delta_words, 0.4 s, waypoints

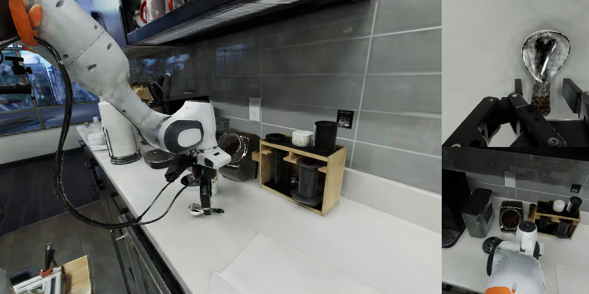R -67 420 598, 0 100 -1, -1 1 100, 50. Camera 445, -2 34 94, 100 6 0

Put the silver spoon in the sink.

R right 1 down 13 tipaway 0 open 1
